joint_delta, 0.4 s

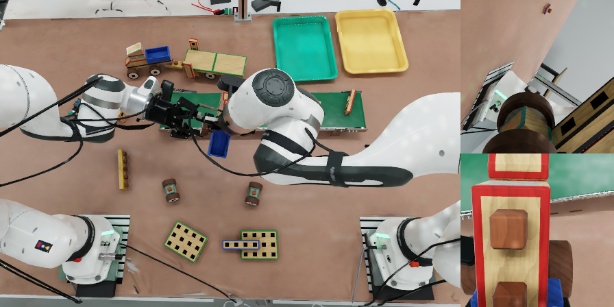R joints 49 5 15 -120 -6 145 76, 286 61 299, 19 32 -93, -11 -94 -34, 53. L joints -19 4 -4 -144 -88 103 25, 316 121 254, -29 -93 -22, 47 -34 81, 52. Camera -22 4 1024, 31 4 -95, 1 -100 -4

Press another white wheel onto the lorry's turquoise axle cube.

R500500500500500500500460 L500493500495500500497460
